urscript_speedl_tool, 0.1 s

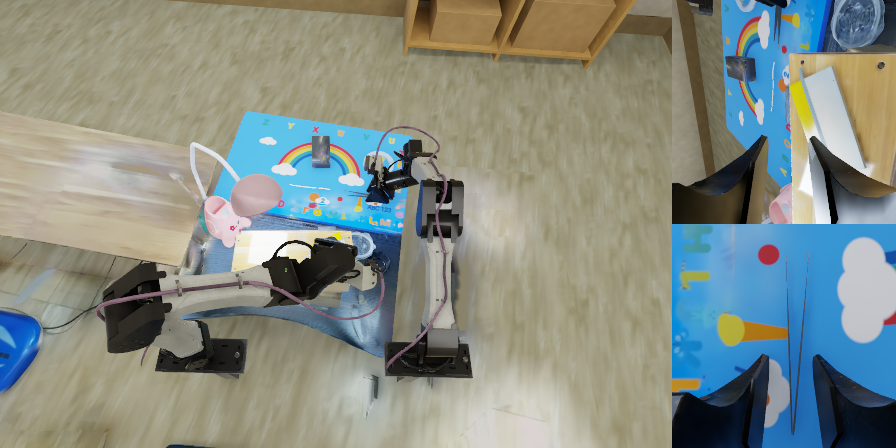R 127 1045 658, -83 55 8, 11 2 99, 33. L 9 835 379, 44 59 68, 0 76 -65, 30. Camera 1086, 2 89 46, 100 -2 0

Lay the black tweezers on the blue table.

speedl(in_tool([0.062, -0.009, -0.034, 0.01, -0.03, -0.02]), a=5) # right
rq_move(154) # right
speedl(in_tool([0.000, 0.000, 0.000, 0.00, 0.00, 0.00]), a=5) # left
rq_move(167) # left
